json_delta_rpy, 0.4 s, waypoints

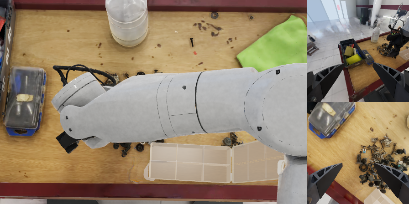R 338 103 62, 12 12 -98, 65 -76 -1, 89. L 259 414 233, 75 -30 -59, -39 -92 -2, 90. Camera 162 -24 918, 26 0 -96, 2 -100 0

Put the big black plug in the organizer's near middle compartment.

{"right": {"position": {"x": 4.8, "y": 2.6, "z": -4.8}, "rotation": {"roll": -0.5, "pitch": -0.3, "yaw": -0.7}, "grip": 0.54}}
